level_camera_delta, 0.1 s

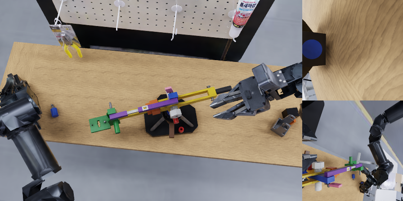R 175 747 262, -81 55 -19, -23 1 97, 23. L -487 1018 446, -35 71 61, -87 0 -49, 38. Camera 1164, 0 93 36, 100 0 0

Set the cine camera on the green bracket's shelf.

R500500500500500500501 L500490501500500500462
